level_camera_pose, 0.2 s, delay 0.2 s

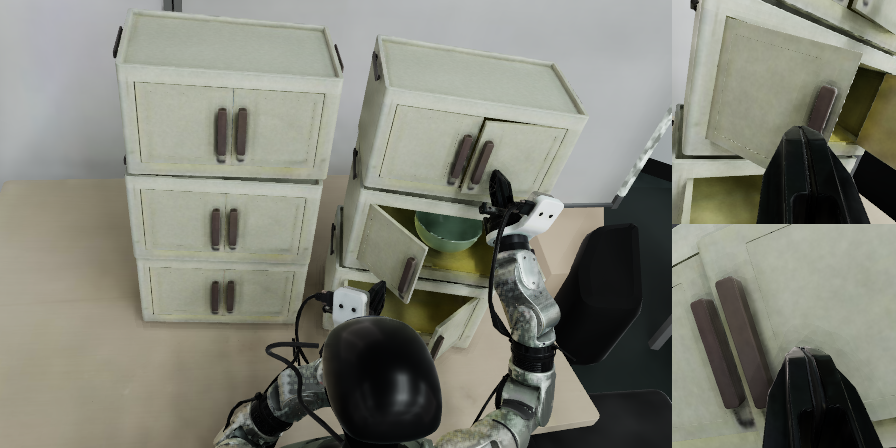R 326 478 712, -13 -42 90, 92 29 27, 0. L 170 632 599, 40 -22 89, 85 -28 -45, 0. Camera 929, 10 65 75, 99 -15 0
R581620428487458590592529527000 L542658400540478589585472455000

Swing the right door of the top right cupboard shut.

R584619427489453588591531528000 L548661410539483591586472458000
